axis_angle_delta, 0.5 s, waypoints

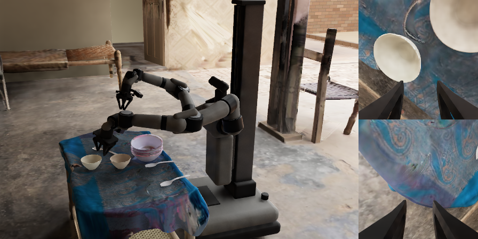R 474 -360 154, 27 27 -92, 66 65 38, 31. L 646 91 106, 23 -27 -94, -60 72 -35, 39. Base. Camera 788 1733 846, -28 -90 -34, -95 30 0

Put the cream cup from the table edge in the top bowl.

right position: 0.0 0.0 0.0; gripper: 3.2
left position: 1.4 -0.7 -4.9; rotation: 0.79 0.61 -0.02 1.4; gripper: 4.1
base: 0.0 0.0 0.0
